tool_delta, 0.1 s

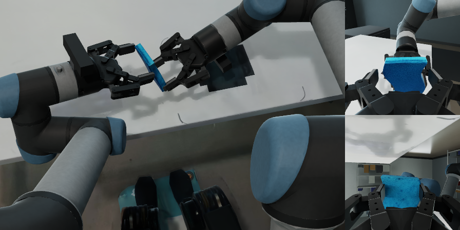R -25 747 518, -84 26 -48, 50 -1 -87, 55. L -67 690 513, 85 24 46, 49 -6 -87, 85. Camera 860, 0 87 48, 100 0 0

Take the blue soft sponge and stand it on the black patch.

R500500500500500500462 L498500501500500500500
